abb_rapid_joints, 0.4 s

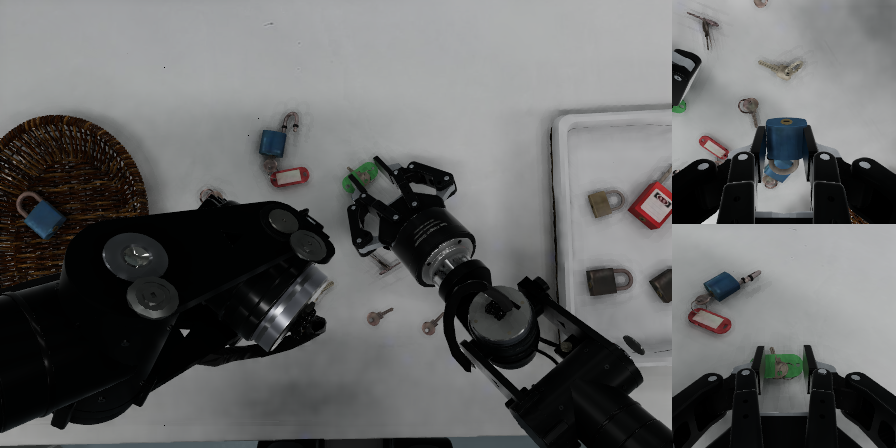R joints 36 4 18 39 52 5 5, 450 -20 26, 67 48 -56, 58 -81 0, 35. L joints -99 1 35 -77 -45 18 37, 322 77 118, 0 0 -100, -80 60 0, 30. Camera 311 5 703, 12 2 -99, 1 -100 -2
T_ROB_R: MoveAbsJ [35.8,4.2,18.3,39.1,51.5,5.5,5.1], vmax, fine, tool0;
T_ROB_R: g_MoveTo 34.6;
T_ROB_L: MoveAbsJ [-99.1,0.7,34.8,-77.3,-44.7,18.2,36.6], vmax, fine, tool0;
T_ROB_L: g_MoveTo 30.2;

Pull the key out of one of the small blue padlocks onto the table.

T_ROB_R: MoveAbsJ [34.7,-1.8,17.9,50.5,50.4,3.3,8.4], vmax, fine, tool0;
T_ROB_R: g_MoveTo 35.9;
T_ROB_L: MoveAbsJ [-99.4,5.7,36.8,-81.7,-42.9,16.7,34.7], vmax, fine, tool0;
T_ROB_L: g_MoveTo 0.0;
